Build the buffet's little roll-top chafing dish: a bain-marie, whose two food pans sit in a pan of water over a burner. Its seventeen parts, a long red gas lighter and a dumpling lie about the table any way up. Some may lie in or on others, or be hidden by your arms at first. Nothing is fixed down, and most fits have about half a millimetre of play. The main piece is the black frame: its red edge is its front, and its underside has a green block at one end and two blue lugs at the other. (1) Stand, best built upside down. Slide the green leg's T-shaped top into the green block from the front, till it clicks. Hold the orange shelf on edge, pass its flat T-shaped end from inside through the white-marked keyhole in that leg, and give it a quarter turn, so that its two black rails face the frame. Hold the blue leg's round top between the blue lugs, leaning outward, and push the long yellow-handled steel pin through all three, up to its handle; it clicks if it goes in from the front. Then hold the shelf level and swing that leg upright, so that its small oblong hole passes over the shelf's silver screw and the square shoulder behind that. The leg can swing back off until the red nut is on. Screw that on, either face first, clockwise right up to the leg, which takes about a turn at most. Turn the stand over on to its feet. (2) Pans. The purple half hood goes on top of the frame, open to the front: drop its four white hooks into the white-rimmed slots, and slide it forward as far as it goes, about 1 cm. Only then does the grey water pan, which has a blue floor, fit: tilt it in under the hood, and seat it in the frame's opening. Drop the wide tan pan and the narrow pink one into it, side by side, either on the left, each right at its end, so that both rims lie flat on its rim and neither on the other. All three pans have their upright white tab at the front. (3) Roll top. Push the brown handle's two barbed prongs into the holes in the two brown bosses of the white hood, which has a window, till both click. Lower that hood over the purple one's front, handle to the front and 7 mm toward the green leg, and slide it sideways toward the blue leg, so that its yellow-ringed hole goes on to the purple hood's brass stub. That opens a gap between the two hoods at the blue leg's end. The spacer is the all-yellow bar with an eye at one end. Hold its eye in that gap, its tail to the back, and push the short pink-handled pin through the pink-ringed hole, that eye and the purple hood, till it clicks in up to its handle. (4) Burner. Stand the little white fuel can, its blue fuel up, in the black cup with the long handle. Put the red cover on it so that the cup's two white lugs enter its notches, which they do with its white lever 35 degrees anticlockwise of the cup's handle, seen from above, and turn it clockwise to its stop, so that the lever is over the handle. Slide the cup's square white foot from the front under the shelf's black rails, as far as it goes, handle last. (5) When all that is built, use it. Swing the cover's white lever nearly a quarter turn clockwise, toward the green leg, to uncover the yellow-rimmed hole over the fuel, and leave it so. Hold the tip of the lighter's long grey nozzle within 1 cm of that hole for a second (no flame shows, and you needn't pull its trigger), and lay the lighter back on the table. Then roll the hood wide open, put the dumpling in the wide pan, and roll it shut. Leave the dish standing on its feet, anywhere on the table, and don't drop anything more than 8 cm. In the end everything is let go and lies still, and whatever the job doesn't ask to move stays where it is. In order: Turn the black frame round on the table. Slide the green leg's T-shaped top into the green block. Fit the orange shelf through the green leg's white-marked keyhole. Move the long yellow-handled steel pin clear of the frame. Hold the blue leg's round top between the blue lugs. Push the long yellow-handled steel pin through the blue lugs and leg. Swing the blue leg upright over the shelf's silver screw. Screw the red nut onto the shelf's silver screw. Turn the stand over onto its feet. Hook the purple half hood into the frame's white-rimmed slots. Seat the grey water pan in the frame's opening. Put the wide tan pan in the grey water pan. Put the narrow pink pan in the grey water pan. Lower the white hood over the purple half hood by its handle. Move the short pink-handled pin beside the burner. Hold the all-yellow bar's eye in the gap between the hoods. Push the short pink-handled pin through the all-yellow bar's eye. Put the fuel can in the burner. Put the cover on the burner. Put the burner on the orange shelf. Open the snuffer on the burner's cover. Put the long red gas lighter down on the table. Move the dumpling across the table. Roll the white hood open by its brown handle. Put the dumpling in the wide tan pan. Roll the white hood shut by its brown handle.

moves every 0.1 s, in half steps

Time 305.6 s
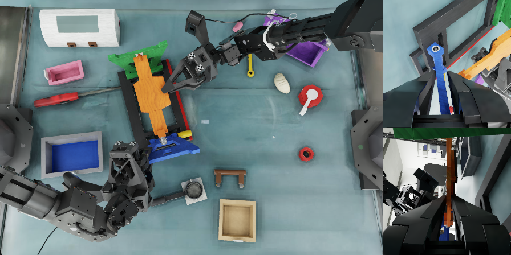C576 R481674313413502451494599514005 L475681281525566570490429570013

R500492500492500497496 L499500502494500498500
R500486500485500494496 L498498503488500496500
R498482499480502493496 L497496508483498496500
R500478497479502492496 L494492513483498496500
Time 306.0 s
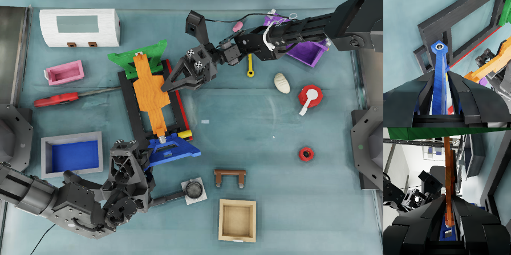C576 R480673314413500452497600505005 L475681281527571566488435575013

R501482496487500494496 L492494514483498496500
R502488494493500495496 L494494513482500497500
R503492492 L492494514482500497500
R502492494 L492494514481498496500
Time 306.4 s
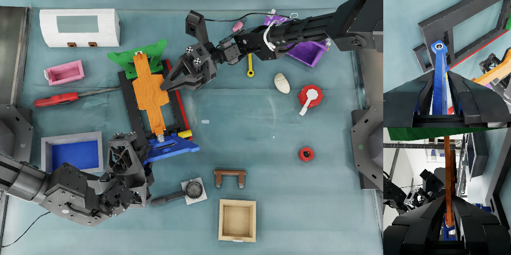C576 R480672314412500452499600502005 L475680282528576559487442580013

R502492494 L491494513482498495500
R502494497 L491496513483498496500
R503492495 L492496511482500497500
R502492494 L492496511482500497500
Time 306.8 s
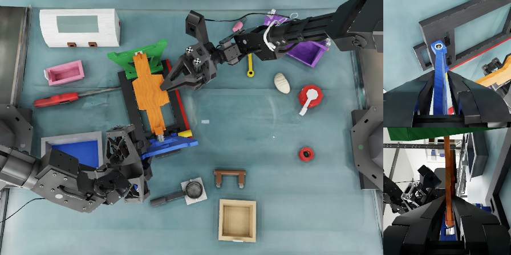C576 R480672314412500452499600502005 L475680283531581551485451586013

R503492495 L492496511481500496500
R502492497 L492498511482498497500
R502492497 L493498510488498496500
R502492497 L493500507
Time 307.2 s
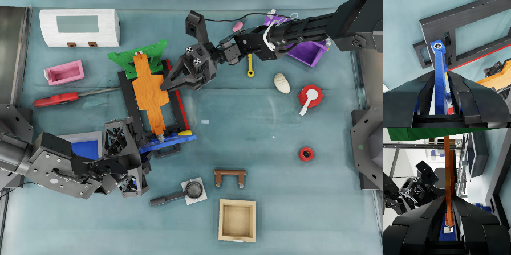C576 R480672314412500452499600502005 L474679284532584543484460590013

R503492495 L492500504
R503492495 L494500505
R501494496 L494502505
R501494496 L494502505
R501492496 L494502505
R502492497 L494502505
R501492496 L494502505
R501494496 L494502505
R501494496 L494502505
R501494496 L494502505
R501494496 L494502505
R501494498 L494502505
